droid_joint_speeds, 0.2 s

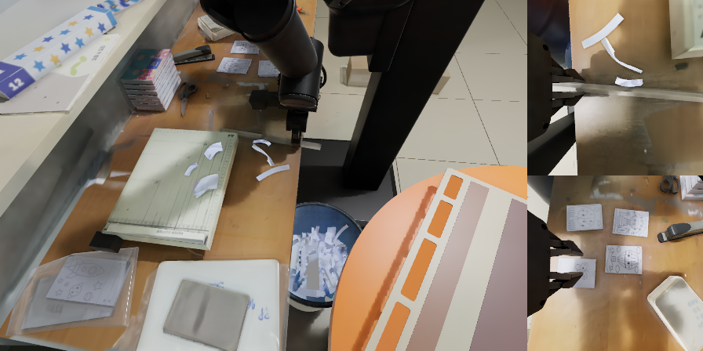R joints 69 -94 -47 -142 -143 28 -61, 243 -236 97, 10 11 -99, 1 -99 -11, 34. L joints 40 128 -35 -153 115 -14 34, 100 311 17, 0 -1 -100, -5 -100 1, 17. Camera 76 841 620, 14 -54 -83, -99 -15 -7

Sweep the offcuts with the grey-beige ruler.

[0.00, 0.00, 0.00, 0.00, 0.00, 0.00, 0.00, 0.68, -0.17, 0.16, -0.34, 0.10, -0.15, -0.01, -0.33, 0.85]
